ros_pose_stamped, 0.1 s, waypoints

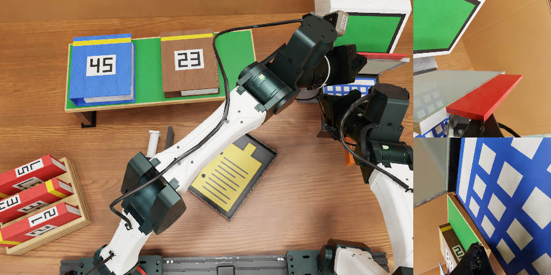R 360 -239 199, 77 28 -57, -54 -21 -82, 0. L 369 -270 337, 31 -89 -34, -38 -44 81, 0. Camera 16 22 931, 34 1 -94, -3 -100 -2
right_pose: {position: {x: 0.3599, y: -0.2395, z: 0.1991}, orientation: {x: -0.730, y: 0.505, z: -0.266, w: 0.377}}
right_gripper: {position: 0.0000}
left_pose: {position: {x: 0.3693, y: -0.2704, z: 0.3369}, orientation: {x: 0.815, y: -0.082, z: 0.240, w: 0.520}}
left_gripper: {position: 0.0000}

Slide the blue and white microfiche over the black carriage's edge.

right_pose: {position: {x: 0.3568, y: -0.2387, z: 0.1899}, orientation: {x: -0.730, y: 0.512, z: -0.257, w: 0.372}}
left_pose: {position: {x: 0.3697, y: -0.2698, z: 0.3371}, orientation: {x: 0.815, y: -0.079, z: 0.240, w: 0.522}}
left_gripper: {position: 0.0004}
